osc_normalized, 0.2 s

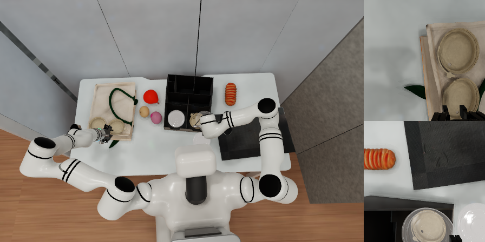R 334 -78 138, 28 -2 -96, -96 7 -28, 3. L 332 404 120, 34 -7 -94, 92 -19 34, 23. Camera -40 37 1278, 34 0 -94, -4 -100 -1

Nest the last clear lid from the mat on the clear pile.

[0.033, 0.175, 0.005, 0.000, 0.000, 0.000, 1.00, 0.000, 0.000, 0.000, 0.000, 0.000, 0.000, 0.27]
